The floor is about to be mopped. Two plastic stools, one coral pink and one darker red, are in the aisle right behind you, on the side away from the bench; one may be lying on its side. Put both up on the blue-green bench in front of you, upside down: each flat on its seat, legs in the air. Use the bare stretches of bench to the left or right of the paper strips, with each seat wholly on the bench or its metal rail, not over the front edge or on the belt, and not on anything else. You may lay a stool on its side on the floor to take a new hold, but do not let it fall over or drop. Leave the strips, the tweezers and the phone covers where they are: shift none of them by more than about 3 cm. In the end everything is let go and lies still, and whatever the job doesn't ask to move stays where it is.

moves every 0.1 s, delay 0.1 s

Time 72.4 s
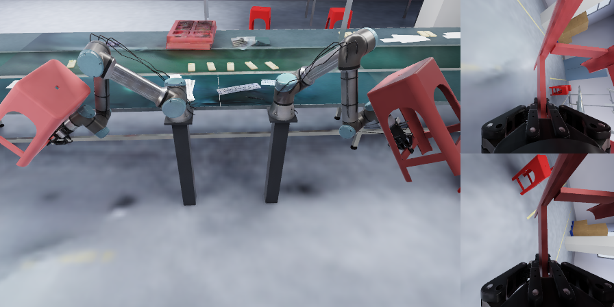C539 R731745551563562453545422457018 L247753589416553487445417511018

R515483502498502498490 L485483511501505505490
R514483502498502498490 L485483511501505505490
R514483502498502498490 L485483511501505505490
R515482502498502498490 L485482512502505505490
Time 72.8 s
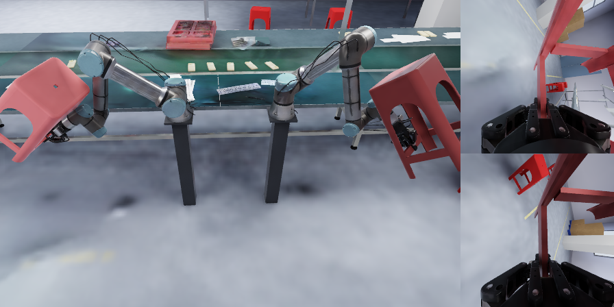C539 R734741552563560451543420457018 L243749591414550491449415513018

R515482503497502498490 L485482512502505505490
R515481503497502498490 L485481512502505505490
R515481503497501498490 L484481512502506505490
R515481503497501498490 L484481512501506505490
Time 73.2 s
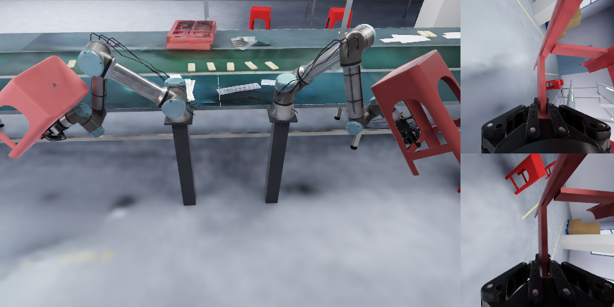C539 R738737553564558449541419458018 L240745594412547495453413513018

R514483502498501498490 L486483512501505505490
R514483502498502498490 L486483512501505505490
R515483502498502498490 L487482512502505505490
R515482503497502498490 L486482513502505505490
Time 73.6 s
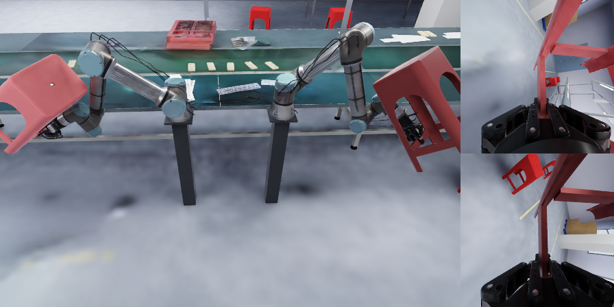C539 R741733554564556448539418459018 L236741597410543499457411514018

R515481503497502498490 L486481514502506505490
R515481503497502498490 L486481514502506505490
R515481503497502497490 L486480514502506505490
R515481503497502497490 L486480514502506505490
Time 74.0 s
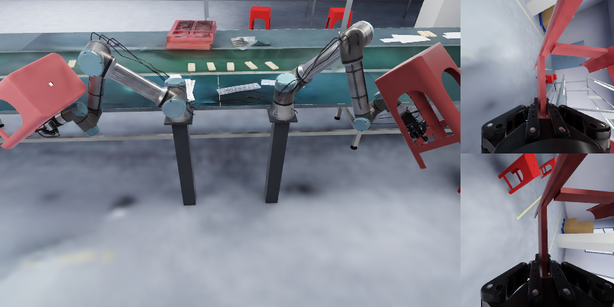C539 R744729555564554446537416460018 L233737600408540504461409515018

R514482503497502497490 L488482512502505505490
R514482503497502498490 L488482513502505505490
R514482503497502498490 L489482513502505505490
R514481504497502498490 L489482514502505505490
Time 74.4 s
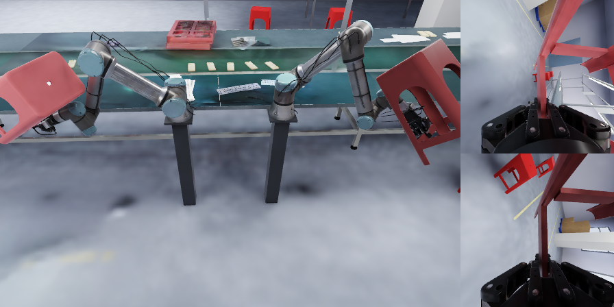C539 R748725556564552444535415462018 L230733603407536509465407515018

R514481504497502498490 L489481514503505505490
R514481504497502497490 L488481515503506505490
R514481504497502497490 L488481515503506505490
R514480504497502497490 L488481515503506506490
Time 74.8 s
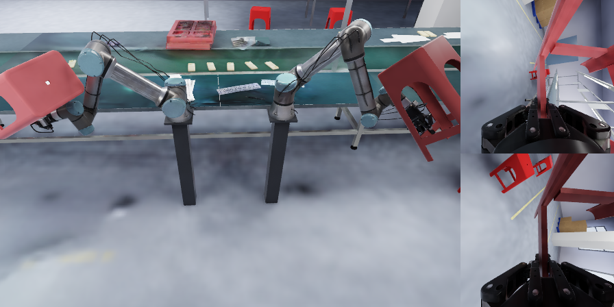C539 R751721557565549442533413463018 L227728606406532513470406514018

R513482503497502498490 L489484514502505505490
R513482504497502498490 L490484514502505505490
R513482504497502498490 L491485514503505505490
R514481504497502497490 L491484515503506505490
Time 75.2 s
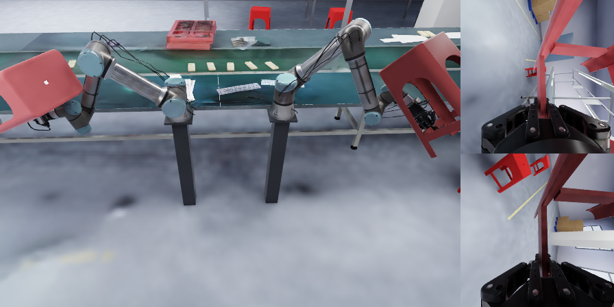C539 R754717559565547440531412465018 L225724609406528518475404514018

R514480505497502497490 L491483516503506505490
R514480505497502497490 L491483516503506505490
R514480505497502497490 L491483516503506505490
R514480505496502497490 L491483516503506505490
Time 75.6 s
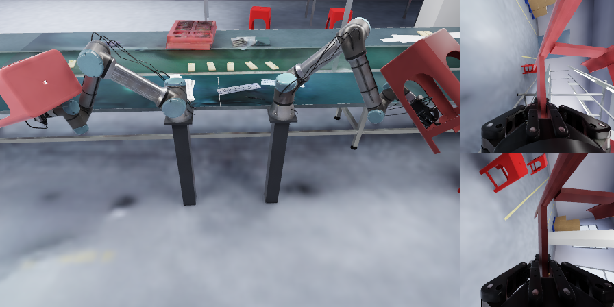C539 R757713560565544438528410466018 L222720613405523523479403512018

R512481504497502498490 L492484515503505504490
R512481504496502498490 L492484515503505504490
R512482505497502498490 L492484516504505504490
R512481505496502497490 L493483516504506505490
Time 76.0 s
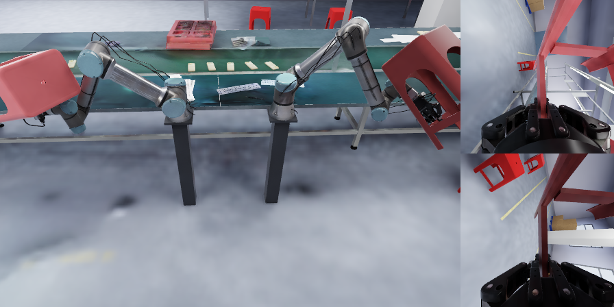C539 R760709561565541436526409468018 L220716616406519527484402511018

R513481506496502497490 L493483517504506505490
R513481506496502497490 L493483517504506505490
R513481506496502497490 L493483517504506505490
R513482506496502497490 L493482517504506505490
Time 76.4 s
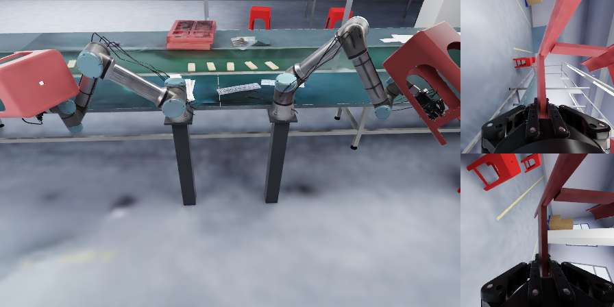C539 R763704563565537433523407471018 L219711620406514532488401508018

R511483505497502498490 L494484515503505505490
R511483506497502498490 L494484516503505504490
R511483506497502498490 L495484516503505504490
R511483506496502497490 L495483517504506504490
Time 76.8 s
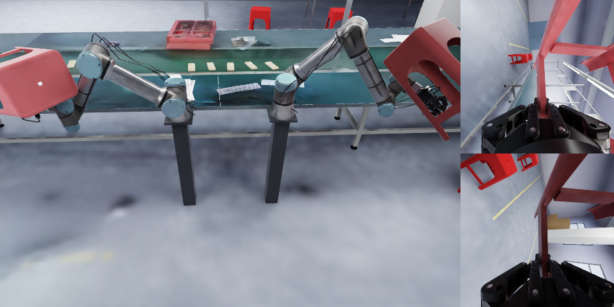C539 R766699565564534432521406473018 L217707623407509536492400506018

R511482507496502497490 L495483517504506505490
R512482507496502497490 L495483517504506505490
R512481507496502497490 L495483517504506505490
R512482507496502497490 L495483517504506505490
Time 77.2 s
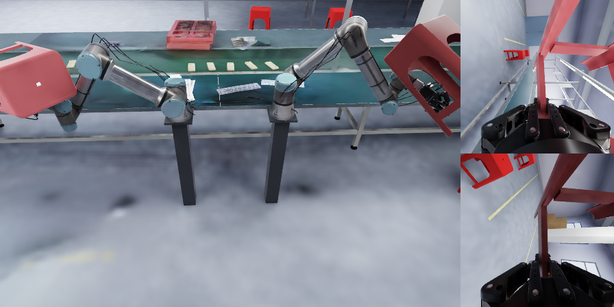C539 R768695567564530430518405475018 L216702627409504540497400503018

R510484506496502498490 L496485516504505504490
R510484507496502498490 L497484516504505504490
R510483508496502498490 L497484516504506504490
R510482508496502497490 L497484517504506504490
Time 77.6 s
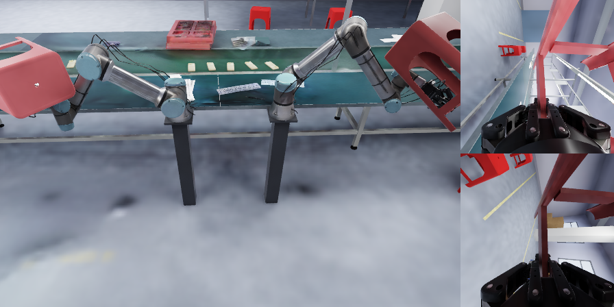C539 R771691569564527428516404478018 L215698631410499544500400499019

R510481509495502497490 L497483518504506504490
R510481509495502497490 L497483518505506504490
R510481509495502497490 L498483518505506505490
R510481509495502497490 L498483518505506505490
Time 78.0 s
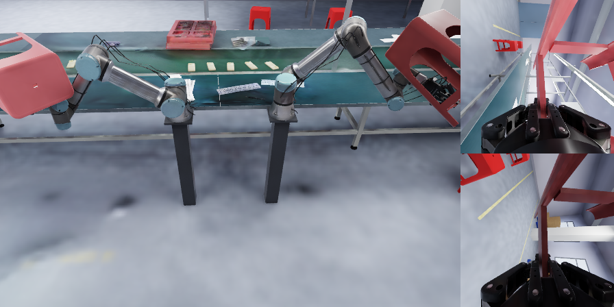C539 R773686571563523426513403481018 L214694635413494548504400496019

R509484507496501498490 L498486516504505504490
R508484508496501498490 L498486516504505504490
R508483508496502498490 L499486516504505504490
R508482509495502497490 L499485517504506504490
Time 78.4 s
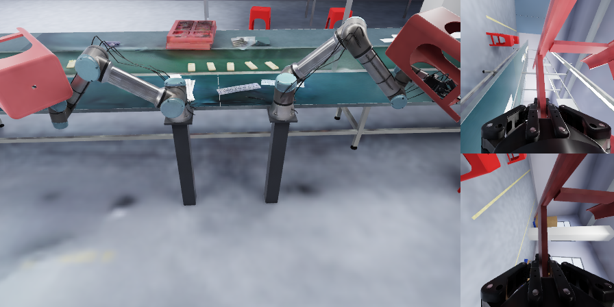C539 R775682573563519425511402485018 L213690638415489552508401492019

R508481510495502497490 L500484518505506504490
R508481511495502497490 L500483518505506504490
R509481511495502497490 L500483518505506504490
R509481511495502497490 L500483518505506504490
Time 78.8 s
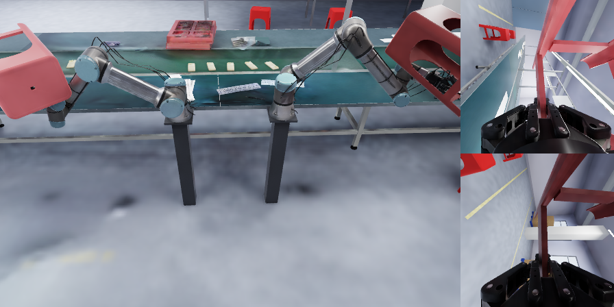C539 R777677576562514423508401488018 L213686642418484555511401487019

R507485509496502497490 L500487515504505503490
R507484509496502497490 L500487516504505503490
R506484510495502497490 L501487516504506503490
R506483511495502497490 L501486517505506504490
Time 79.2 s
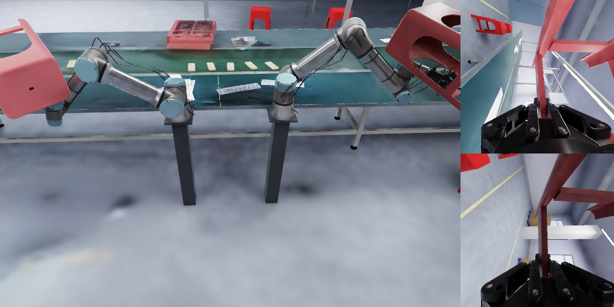C539 R779673578561510422505400492018 L213682646421480558513402483019

R506482512494502497490 L501485518505506504490
R506481513494502497490 L502484518505506504490
R507481513494502497490 L502484519505506504490
R507481513494501497490 L502484519505506504490
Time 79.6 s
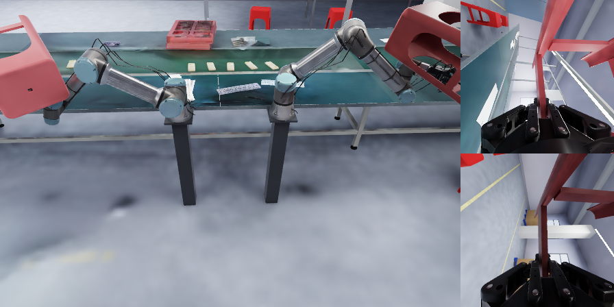C539 R780668581561504421502400496018 L213678650424474560516404478019

R505485510496501498490 L502487515504505503490
R505485510496501498490 L502488515504505503490
R504485511496501497490 L502488515504505503490
R504484512495502497490 L503487516505506503490
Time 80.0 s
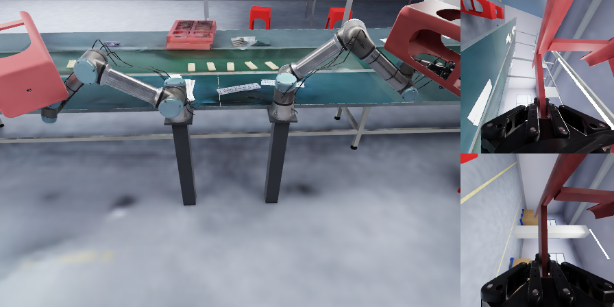C539 R781664584560500420500400500018 L214674654428470562517405474019

R504483513494502497490 L503486518505506503490
R504482514494502497490 L504485518506506503490
R504482514494502497490 L504485519506506503490
R504481515494502497490 L504485519506506503490
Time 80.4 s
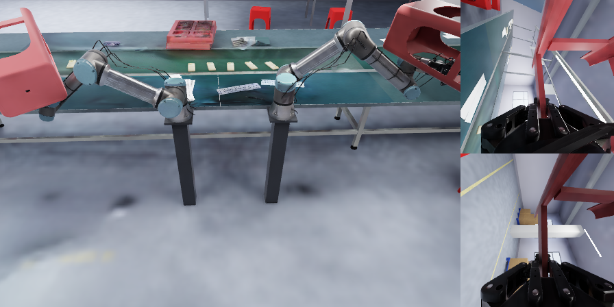C539 R782660587559495419497400505018 L214670658432465564519407469019

R503486511495501497490 L503489515504505503490
R503486512495501497490 L504489515504505503490
R502486512495501497490 L504489515504505503490
R502485514495502497490 L505488516505506503490
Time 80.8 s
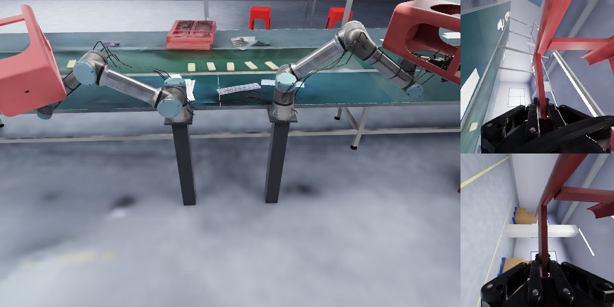C539 R783656591558489419495401509018 L215667661435460565520409464019

R502483515494502497490 L505487517505506503490
R502483516494502497490 L506487518506506503490
R502483516494502497490 L506486518506506503490
R502483516494502496490 L506486518506506503490
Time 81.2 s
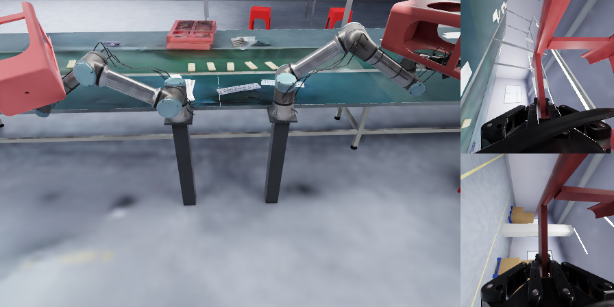C539 R783651594557484419492401514018 L217663666440456566521411459020

R502487512495501497490 L505489514504505502490
R501487513495501497490 L505490514504505502490
R500487513495501497490 L506490514504505502490
R499486515494501497490 L506489516505505502490
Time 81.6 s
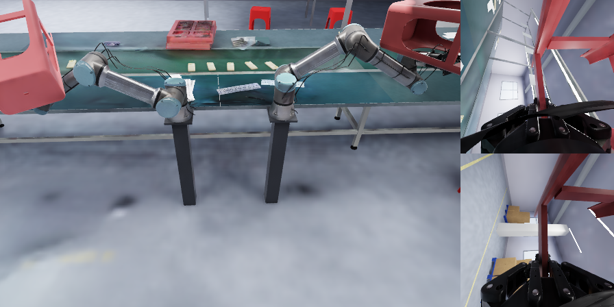C539 R784647598555479419489402518018 L218660669444452567521413455020

R499485516494502497490 L507488517506506502490
R499484517493502497490 L507488517506506502490
R499484517493502496490 L508488517506506503490
R499484518493502496490 L508488517506506503490
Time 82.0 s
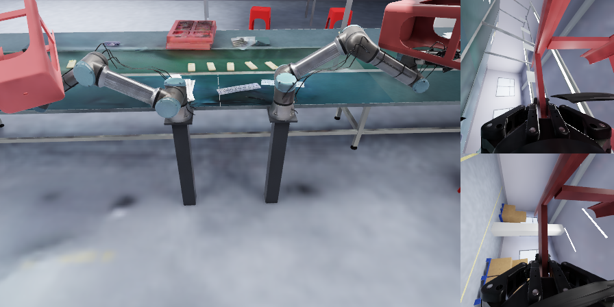C539 R783643602554473420486404523018 L220657673448447567520416450020

R499488514495501497490 L506491514505505502490
R499489514495501497490 L506491514505505502490
R498489515495501497490 L507491514505505502490
R498488516494501497490 L508490515505505502490
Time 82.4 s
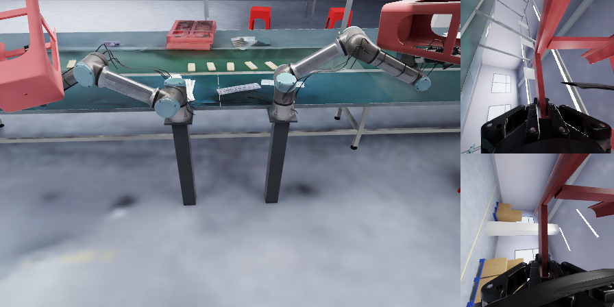C539 R783640605552468421484405528018 L221654676452443566520419445020

R497487517494502497490 L509489516505505502490
R497486518493502497490 L509489517506506502490
R497486519493502496490 L510489517506506502490
R496486519493502496490 L510489517506506502490
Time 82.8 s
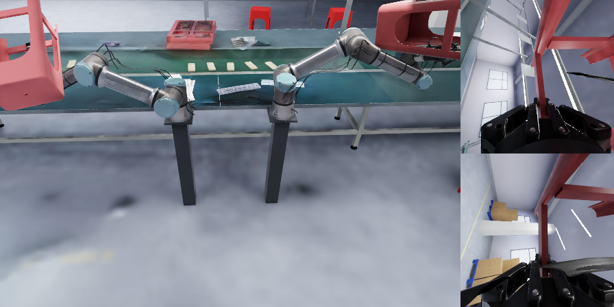C539 R782636610550462422481408533018 L223651680456439566519422440020

R497489515495501497490 L508491514505505501490
R497490515495501497490 L508492513505505501490
R496490515495501497490 L508492514505505501490
R495489517494501497490 L509491514505505501490
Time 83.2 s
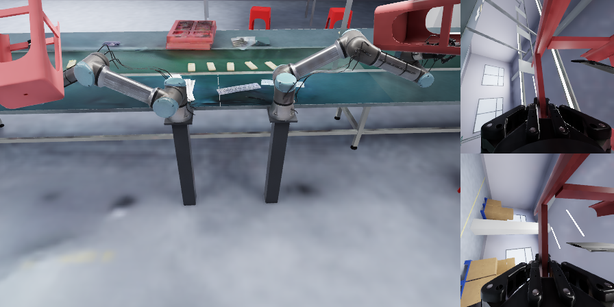C539 R781633614548457424478410538018 L225648683460435565517425436020

R495489518493501497490 L510491515506506502490
R494488519493502496490 L511490516506506502490
R494488520493502496490 L511490516506506502490
R494488520493502496490 L512490517506506501490
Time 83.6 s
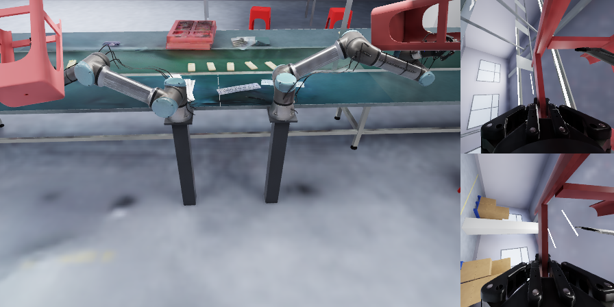C539 R779630618546451426476413543018 L228645687464431563516429431020

R495491516494501497490 L509493513505505501490
R495492516494501497490 L510493513505505501490
R494492516494501497490 L510493513505505501490
R493492518494501497490 L511493514505505501490
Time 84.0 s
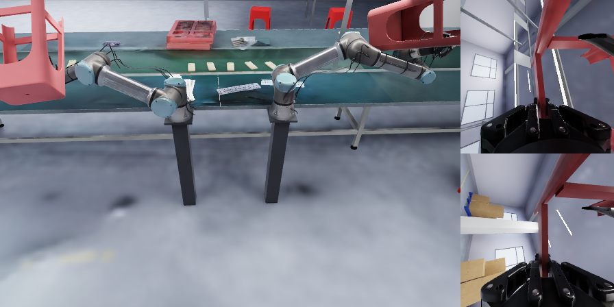C539 R778627622544446428473416547018 L230643690467428561513433427020

R493492519493502497490 L512492515506506501490
R492491520493502497490 L513492515506506501490
R492491520493502496490 L513492515506506501490
R492491521493502496490 L513492515506506501490
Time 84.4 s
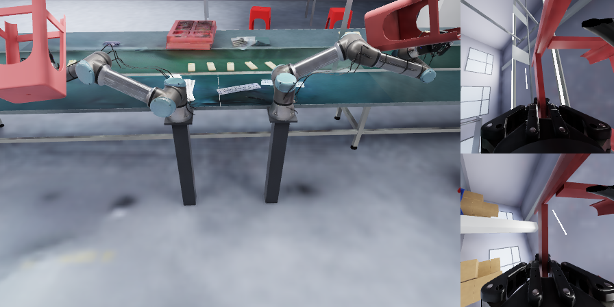C539 R775624627541440431471420552018 L233640694471424559511436424020

R494494516495501497490 L510494512505505500490
R493494516495501497490 L511494512505505500490
R492495516494501497490 L511494512505505500490
R491495518494501497490 L513494513505505500490
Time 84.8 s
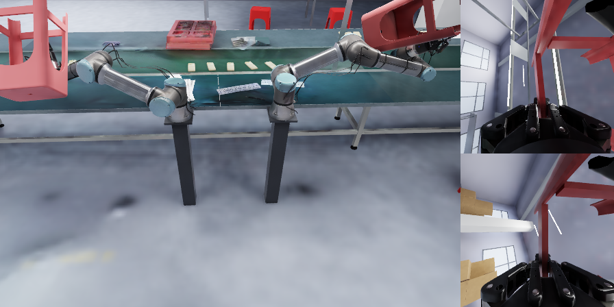C539 R773622631538436434469423556018 L236639696474422556508440420019

R491494520493501497490 L514493514506506500490
R490494520493502497490 L515491514506506501490
R490494521493502496490 L516490514506506501490
R490494521493502496490 L516490514506506501490
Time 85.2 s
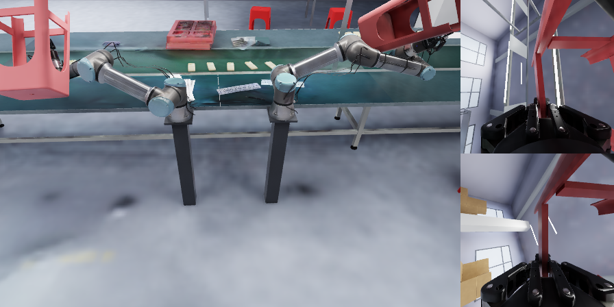C539 R771620636536431437468428561018 L239637700477419553504444417019

R490495521493502496490 L516490514506506501490
R489495521493502496490 L516490514507506500490
R489496521493502497490 L516491513507506500490
R488496521493502497490 L516492513507506500490
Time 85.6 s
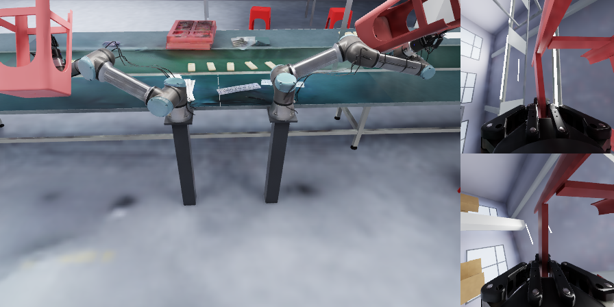C539 R768618641532426441466433566018 L243635703480416550500449414019

R488497521492501497490 L517492513506506500490
R488497521492501496490 L517492513506507500490
R489497521492501496490 L517492513506507500490
R491497516494501497490 L513493510505505500490
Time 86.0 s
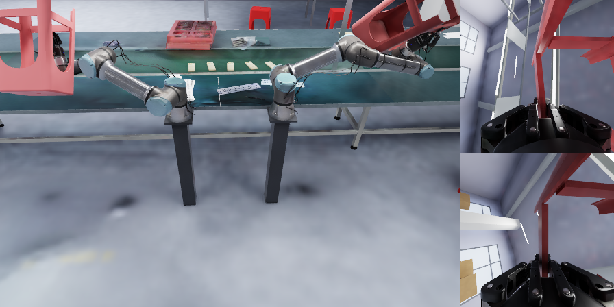C539 R765617646529421445464438570018 L247634706482413546495454411019

R492498517495501497490 L513494510505505500490
R491499517495502498490 L513494510505505499490
R490500519494502497490 L514494510505505499490
R489500520493502497490 L515494511505506499490
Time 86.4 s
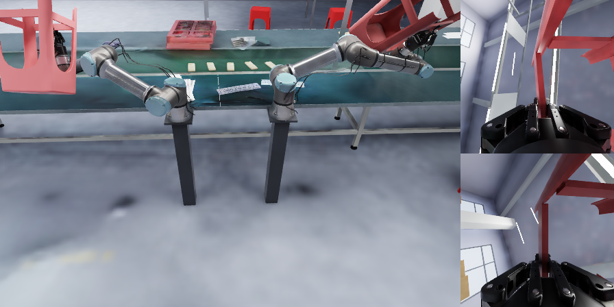C539 R762616650526418449463443573018 L250632708484411543491458410019

R489500521493502497490 L516494511506506499490
R488500521493502497490 L516494511506506499490
R489500521493502497490 L517494512506506499490
R491501517494501498490 L513495509505505500490
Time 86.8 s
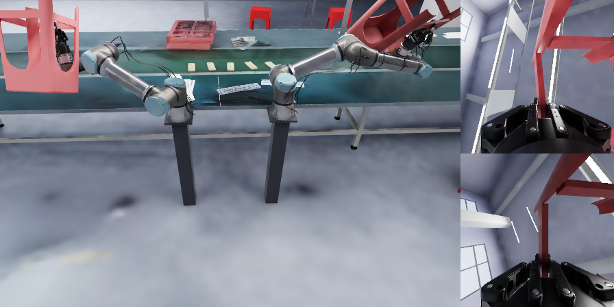C539 R759615655523414454462448577018 L253631711485409539487463408019

R491501517494501498490 L513495509505505499490
R491502517494501498490 L514495509505505499490
R490501519494501498490 L515495509505506499490
R489500520494502497490 L516495510505506499490
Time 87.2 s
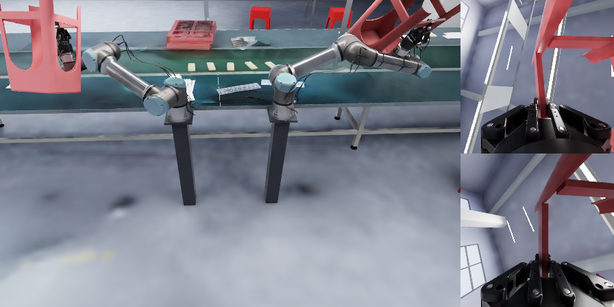C539 R757616659521412458462453580018 L257630713486407535483467407019

R488500521493502497490 L516495510505506499490
R488499521493502497490 L516495511506506499490
R488500521493502497490 L516495511506506499490
R491501517494501498490 L513496509505505499490
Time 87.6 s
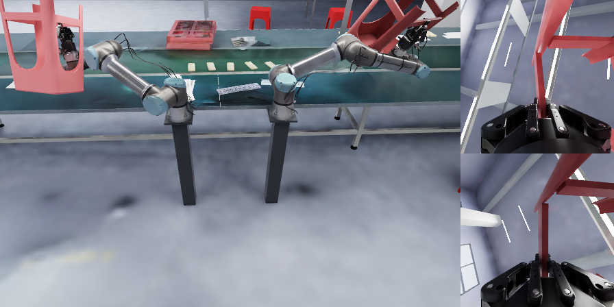C539 R754616665518409463462459583018 L260629715487406531478472407019

R491501517494501498490 L513496508504505499490
R490501517494501497490 L513497508504505498490
R489501519494502497490 L514497508505506498490
R489501520494502497490 L515497509505506498490
